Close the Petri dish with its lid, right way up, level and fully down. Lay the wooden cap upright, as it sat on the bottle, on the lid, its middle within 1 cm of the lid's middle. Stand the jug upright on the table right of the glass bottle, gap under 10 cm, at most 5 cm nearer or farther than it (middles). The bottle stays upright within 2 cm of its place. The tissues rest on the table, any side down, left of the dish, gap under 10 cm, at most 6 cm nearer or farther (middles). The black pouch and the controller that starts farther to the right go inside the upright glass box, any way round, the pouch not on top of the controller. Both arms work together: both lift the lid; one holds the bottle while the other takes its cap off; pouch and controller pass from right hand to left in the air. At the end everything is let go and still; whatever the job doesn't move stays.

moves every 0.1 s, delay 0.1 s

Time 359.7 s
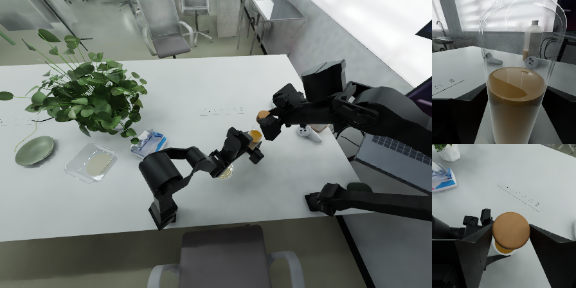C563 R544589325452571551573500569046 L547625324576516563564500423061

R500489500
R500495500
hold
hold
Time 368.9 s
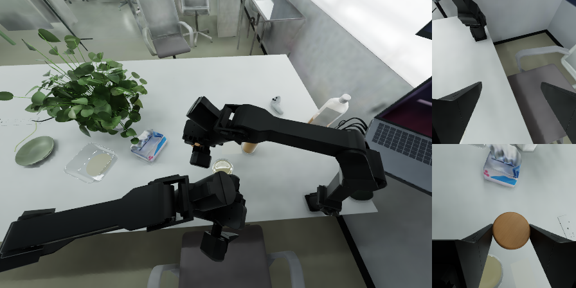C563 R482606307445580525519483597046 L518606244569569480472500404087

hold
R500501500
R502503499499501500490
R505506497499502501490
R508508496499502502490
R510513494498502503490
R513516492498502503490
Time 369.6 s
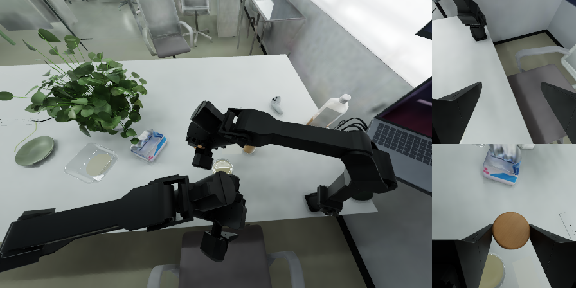C563 R484609306444579525522484596046 L518606244569569480472500404087

R516519490498502504490
R520520489497503504490
R522523488497503504490
R525524487497503504490
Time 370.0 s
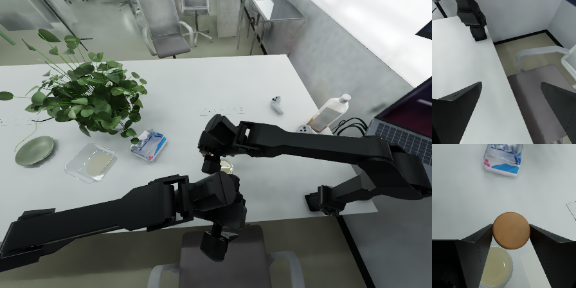C563 R492616303441577525526488596046 L518606244569569480472500404087

R527525486497503504490
R529526486497503504490
R529525486497502504490
R529523486497502504490
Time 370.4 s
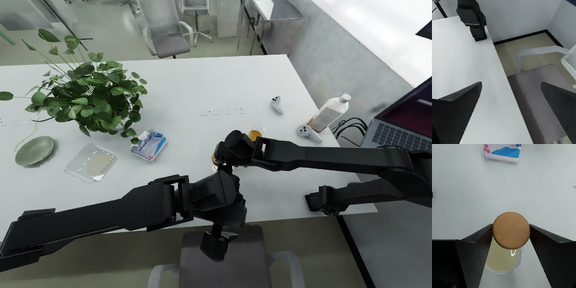C563 R503626297438574525531494595046 L518606244569569480472500404087

R527521487498502504490
R524519489498502503490
R520516491498502503490
R515511492
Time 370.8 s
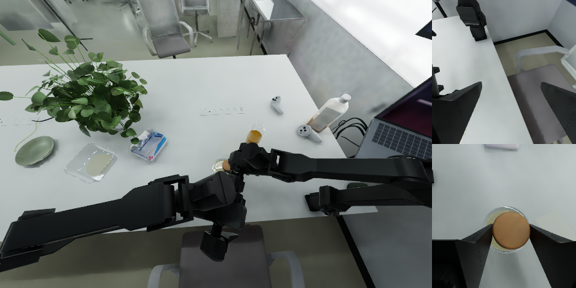C563 R514634292435572525534498594046 L518606244569569480472500404087

R509507495
R503502498
hold
hold
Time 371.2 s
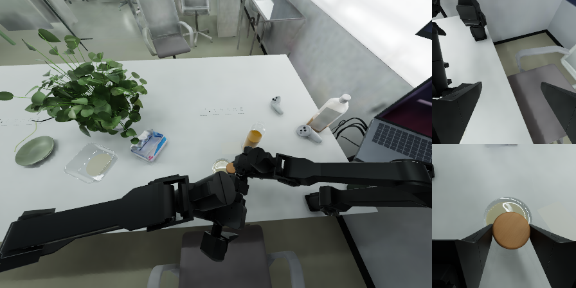C563 R517636291435572525534499594046 L518606244569569480472500404087

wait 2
R499500500
R497501500
R496501502
R495501502
R496502502
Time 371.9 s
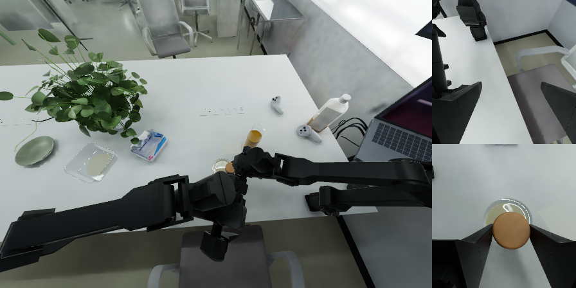C563 R516636291434571525534499594046 L518606244569569480472500404087

R496502501
R496502501
R495502502
R496501502
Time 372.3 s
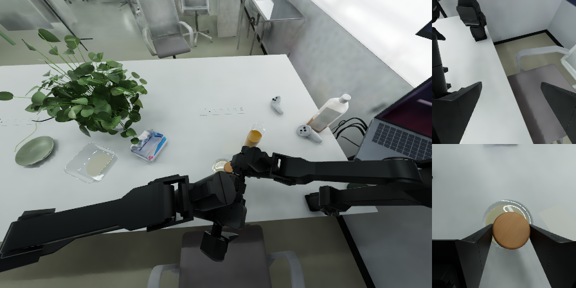C563 R514637292434571525534499594046 L518606244569569480472500404087

R495501502
R496502501
R496502501
R496501501
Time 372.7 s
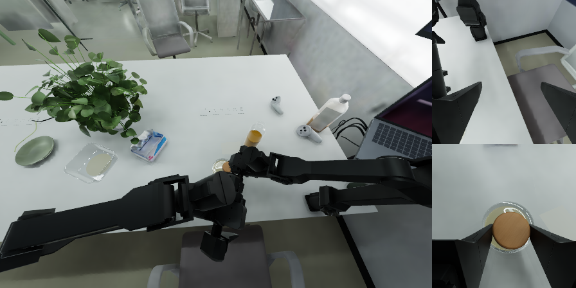C563 R513638292434571525534499594046 L518606244569569480472500404087

R495501502
R495502501
R496502502
R496502501
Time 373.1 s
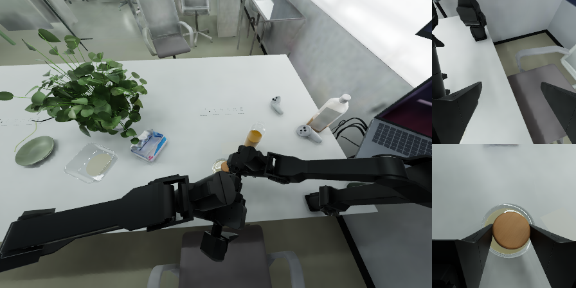C563 R511638293434571525534499594046 L518606244569569480472500404087

R496502501
R496502501
R496502501
R496503501
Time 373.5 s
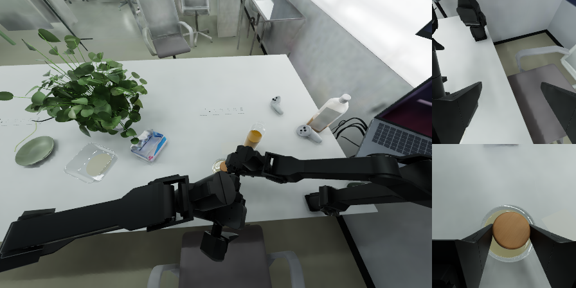C563 R510639293434571525534499594046 L518606244569569480472500404087

R496503502
R496503502
R496503501
R496502501
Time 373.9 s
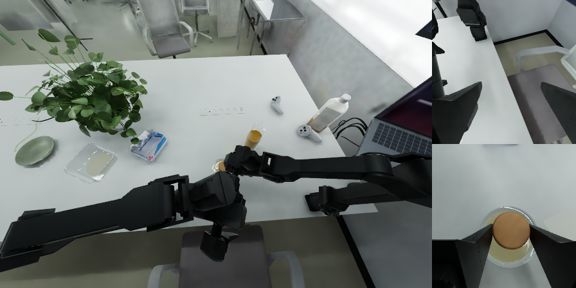C563 R508640294435571525534499594046 L518606244569569480472500404087

R498503500
R499503500
R500505500
R500504501
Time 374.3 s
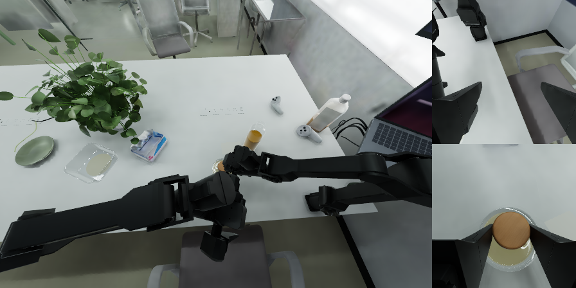C563 R508641294434571525534499594046 L518606244569569480472500404087

R500504500
R500506499
R500500500
R500500500500500500490
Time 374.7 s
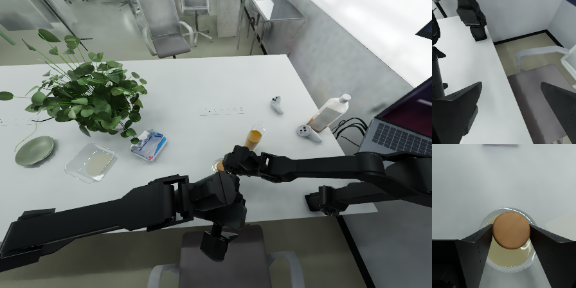C563 R507641295433570525534499594046 L518606244569569480472500404087

hold
R500503499
hold
R501502500
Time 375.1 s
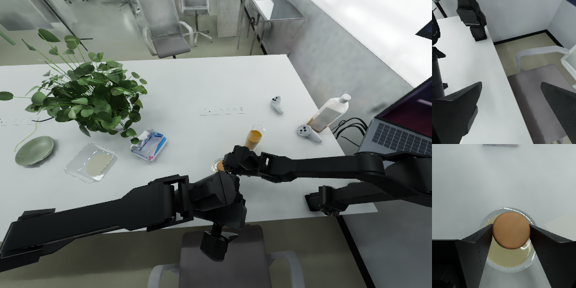C563 R507641295433570525534499594046 L518606244569569480472500404087

R501502500500500499520
R501502500500500499520
R501501500500500500519
hold
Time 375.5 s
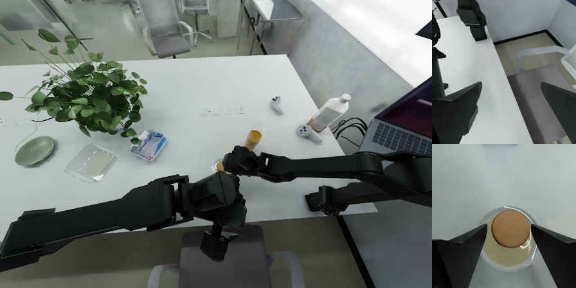C563 R507642295434571525535499594065 L518606244569569480472500404087

hold
hold
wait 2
R498480502
R496460504500500499500
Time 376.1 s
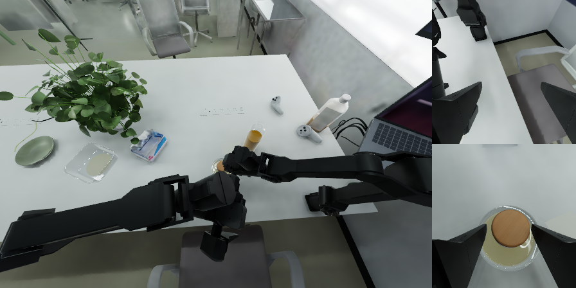C563 R507641295434571525535499594065 L518606244569569480472500404087

R488452515499502499500
R483460523498504497500
R487478516499503498500
R496494505
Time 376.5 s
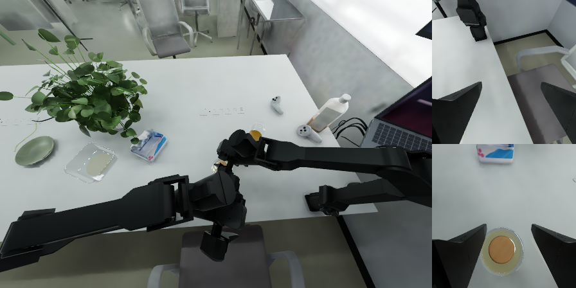C563 R502625300436572526537500593065 L518606244569569480472500404087

R500503499
hold
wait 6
R498497505
R495494509
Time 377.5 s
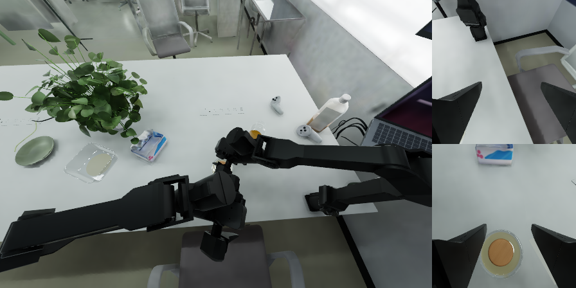C563 R501625301437573526538500593065 L518606244569569480472500404087

R493492511
R492492510
R493493511
R493492511500500500500
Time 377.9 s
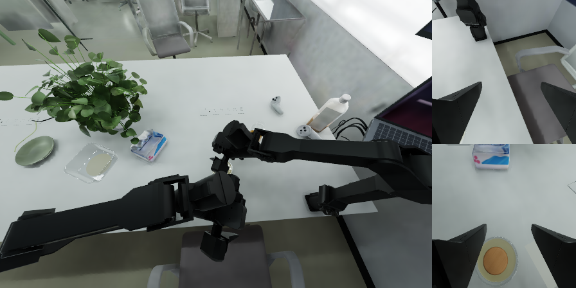C563 R499622305437573526538500592065 L518606244569569480472500404087

R493492511
R493493510500501499500
R502476514498504496500
R511458519497506494500
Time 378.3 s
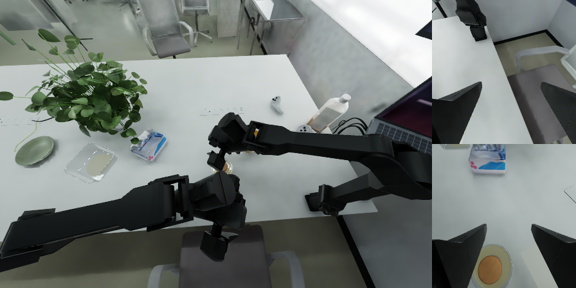C563 R496618310438574526539500592065 L518606244569569480472500404087

R515447522497508493500
R515449521497508493500
R510466514497505496500
R506483507498502498500
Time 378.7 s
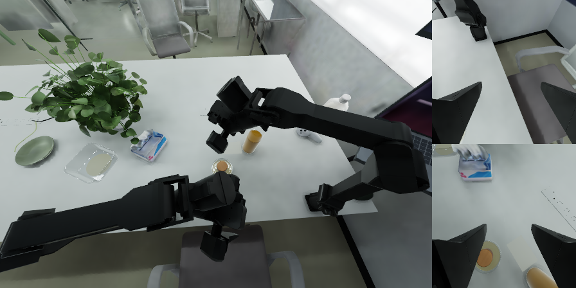C563 R501600318448580529548499588065 L518606244569569480472500404087

R502495503
hold
hold
hold
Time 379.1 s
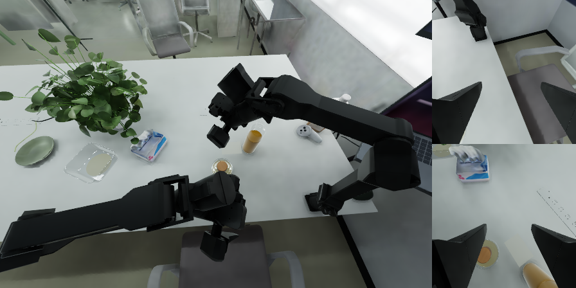C563 R502597319450581529549500587065 L518606244569569480472500404087

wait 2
R502500501
R509499507500503500500
R519498515500506500500
R529496523500508500500
R540495528501510500500
R550494531501512500500
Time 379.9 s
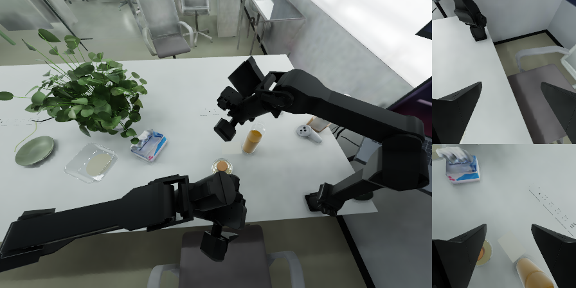C563 R510596326452581533556500583065 L518606244569569480472500404087

R559494532500514500500
R567494531500516500500
R575495527501518499500
R582496522501520499500
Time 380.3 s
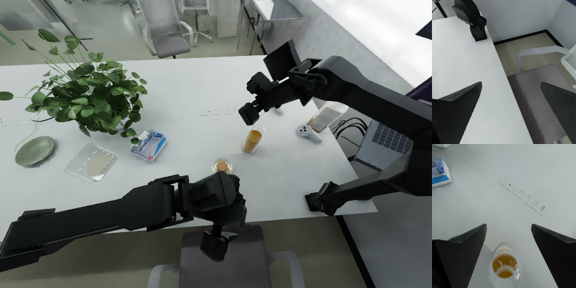C563 R535593339460581542572499569065 L518606244569569480472500404087

R587498516500521500500
R590499509500522500500
R591502499501523500500
R589504489501524499500
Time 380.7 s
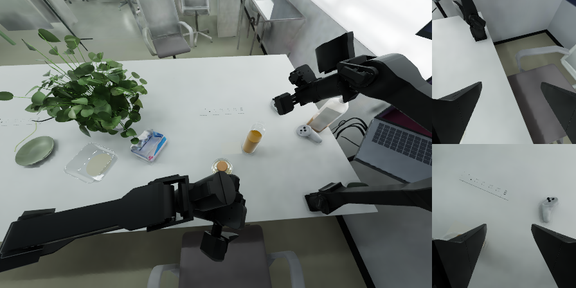C563 R571592344475581553589499545065 L518606244569569480472500404087

R586507480500524499500
R582509472500525499500
R576511465500525499500
R568514459501525499500
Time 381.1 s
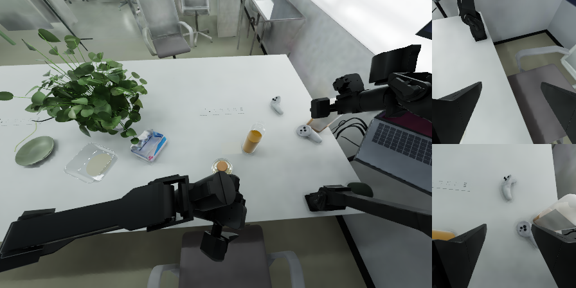C563 R606594336495581559599497511065 L518606244569569480472500404087

R561516455501525499500
R552518452500524500500
R544519451500524500500
R536521451500523499500
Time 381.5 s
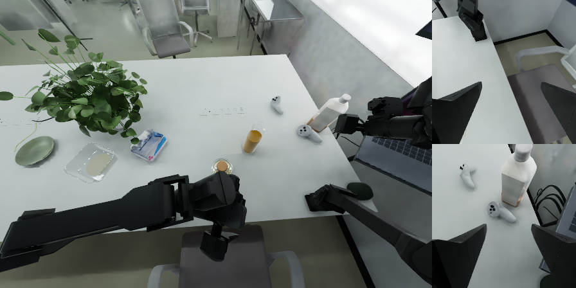C563 R630600317516580558597497477065 L518606244569569480472500404087

R529523452500523499500
R523523455500522499500
R517522459500520500500
R513521462500519500500
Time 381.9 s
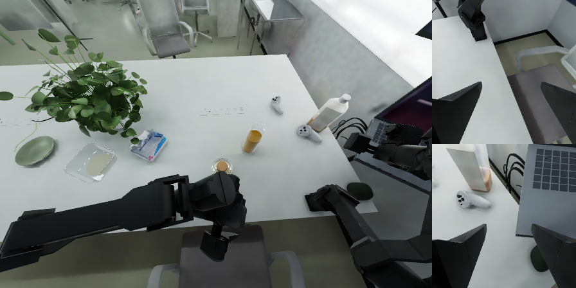C563 R641608298534580550585496448065 L518606244569569480472500404087

R509520466500517499500
R507519471499515499500
R504518475499513500500
R503515480500512500500
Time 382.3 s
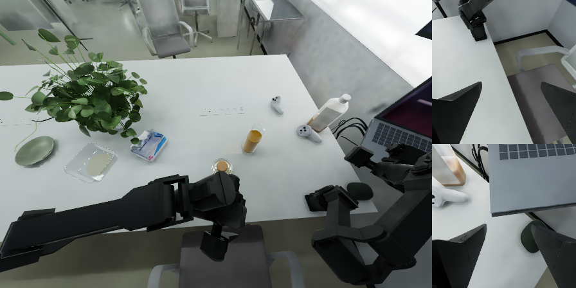C563 R645616285545579540571495430065 L518606244569569480472500404087

R502512484500509500500
R501508489500506500500
R501505493500504500500
R500502498
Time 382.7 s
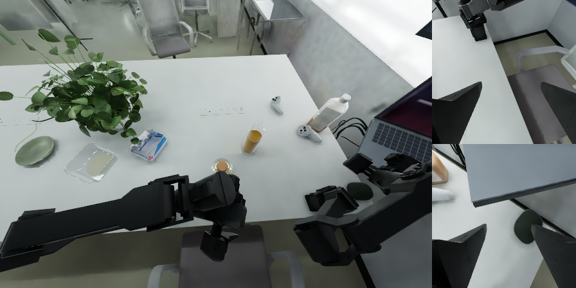C563 R645620278550580535563495422065 L518606244569569480472500404087

hold
hold
hold
hold
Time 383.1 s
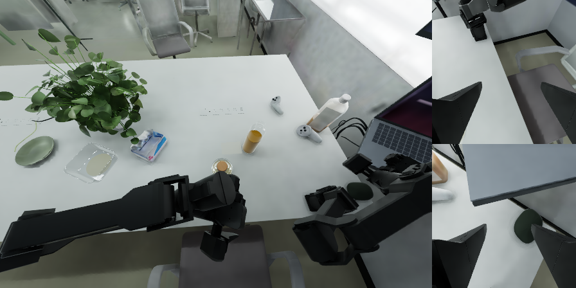C563 R645620278550580535563495422065 L518606244569569480472500404087

R503505498501502499500
R512515494503508498500
R521527487505514497500
R527534481507518495500
R525536476507519494500
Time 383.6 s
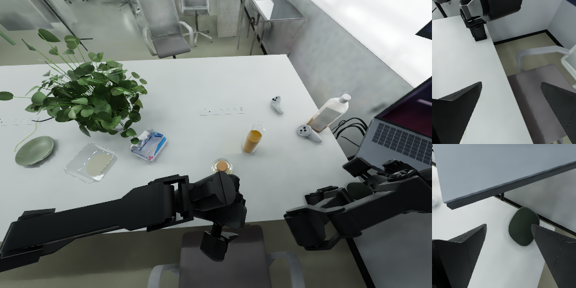C563 R651628274557576531551497414065 L518606244569569480472500404087

R519532477505516494500
R511521484503511496500
R504510493501504498500
R501502498
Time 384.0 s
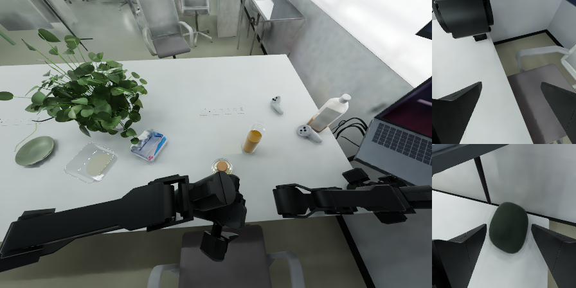C563 R657638267567570523533500406065 L518606244569569480472500404087

hold
hold
hold
L500501508500497500500
L500501525500490500500
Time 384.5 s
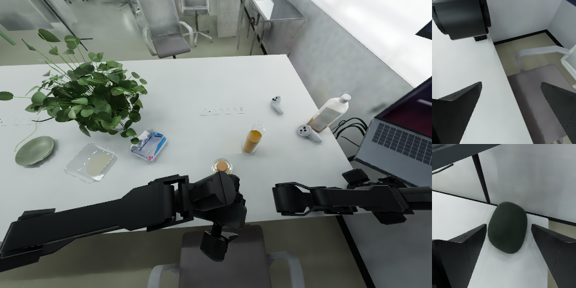C563 R657639266567570523533500405065 L518606244569569481473500404087

L497500543500482500500
L493500552500477500500
L490500549500478500500
L491500534500485500500
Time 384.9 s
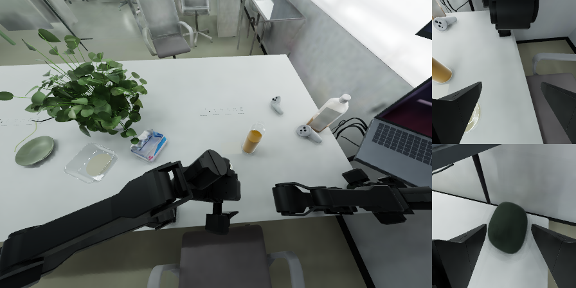C563 R657639266567570523533500405065 L517606261572569498498500400087

L495500515500494500500
L499500503
hold
hold
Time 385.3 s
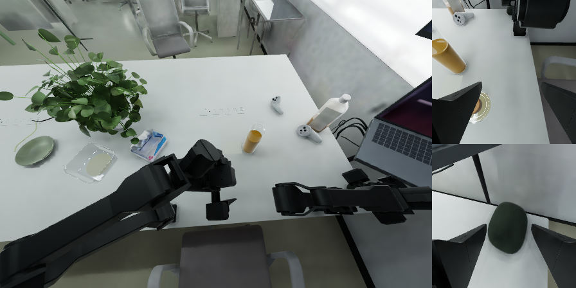C563 R657639266567570523533500406065 L515606267572569505507500400087

hold
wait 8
R502505501500502501521
R504509501500503502521
R504511501500504503511
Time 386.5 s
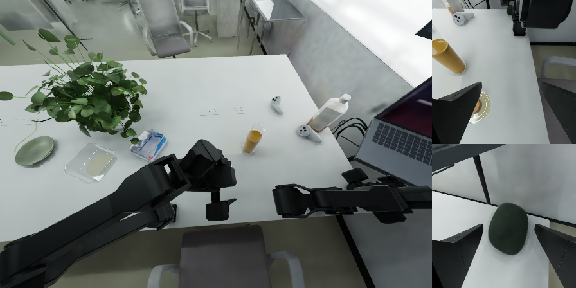C563 R658639267568570523532500405082 L515606267572569505507500400087

R504511501500505503500
R502513501499507502500
R501515500500511502500
R500513499500510502500
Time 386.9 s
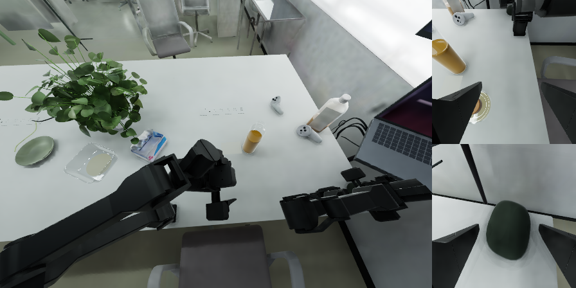C563 R659643267568572517524500403086 L515606267572569505507500400087

R501511500500513502500
R501511501500515502500
R501508501500513501500
R501503500500506501494
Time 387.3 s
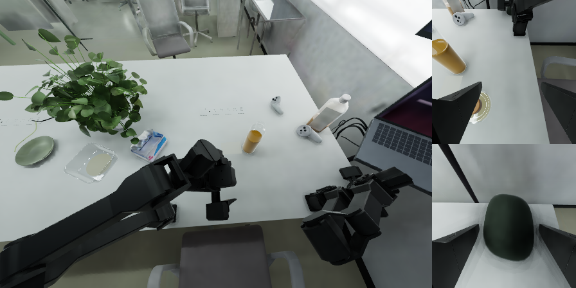C563 R659648267568573504506500400086 L515606267572569505507500400087

R500502499500501501494
R500500500500500500488
R499501500500500500488
R500500500500500500488
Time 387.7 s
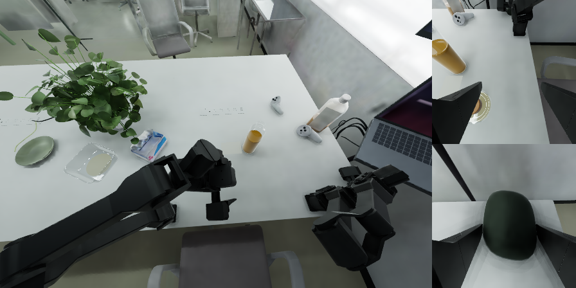C563 R659649267567575502504499400073 L515606267572569505507500400087

R500500499500500500488
R500500500500500500488
R499501500500500500488
R500500500500500500488
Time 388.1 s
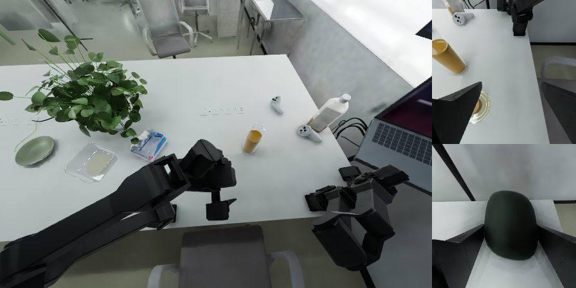C563 R659649267567575502504499400068 L515606267572569505507500400087

R500500500500500500494
R500500500500500500494
R498494500500492499494
R496490499499484499504
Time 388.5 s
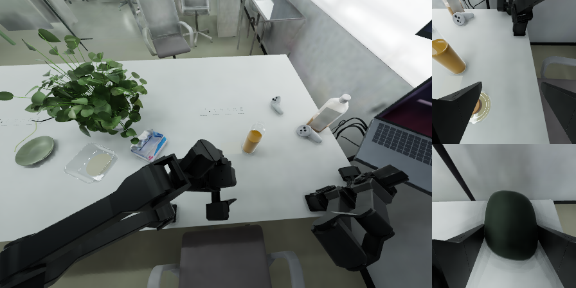C563 R659649267567574503504500400068 L515606267572569505507500400087

R494480500499479499500
R494471500500479499500
R497479500500487499500
R499493501500495499500
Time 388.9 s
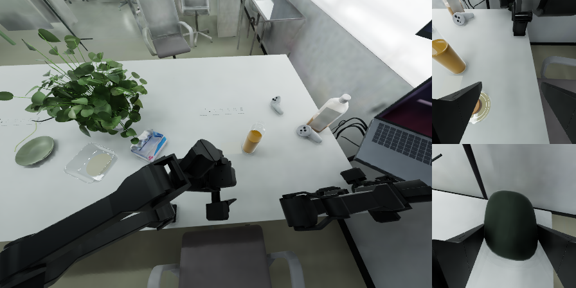C563 R657641267564574520530500405068 L515606267572569505507500400087

hold
hold
hold
hold
